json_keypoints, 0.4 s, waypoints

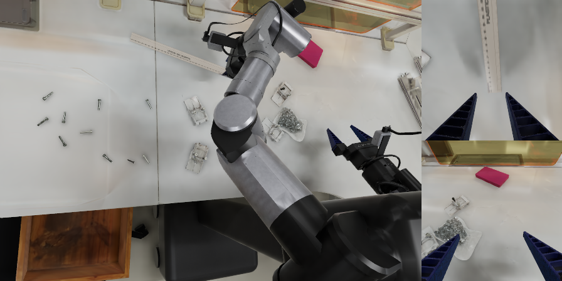R 248 -221 120, 82 12 -57, 12 -99 -3, 103. L 443 153 49, 2 6 -100, 95 -32 0, 47. Camera 149 548 866, 8 -38 -92, -4 -92 38
{"right": {"points": [150.1, -234.8, 187.6, 240.3, -159.7, 121.1, 255.5, -282.2, 118.0]}, "left": {"points": [440.5, 145.8, 168.6, 474.7, 142.4, 48.9, 411.4, 164.0, 48.9]}}

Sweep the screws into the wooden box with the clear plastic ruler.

{"left": {"points": [451.9, 140.5, 166.6, 485.8, 139.5, 46.8, 421.8, 156.5, 46.9]}}
